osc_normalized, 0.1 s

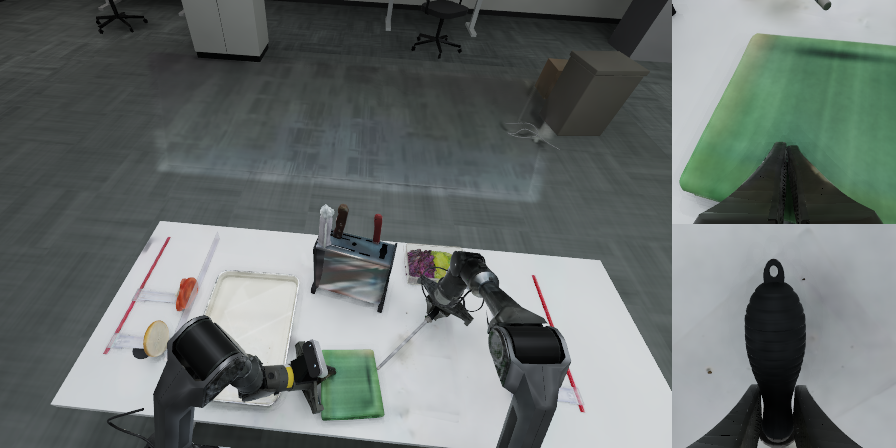R 379 -249 66, -6 9 -99, -71 -70 -2, 18. L 211 24 36, 32 -75 -57, -92 -38 -1, 0. Camera -57 24 897, 66 2 -75, 6 -100 3

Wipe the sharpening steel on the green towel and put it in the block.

[-0.109, 0.103, -0.002, 0.000, 0.000, 0.000, 1.00, 0.000, 0.000, 0.000, 0.000, 0.008, 0.003, 1.00]
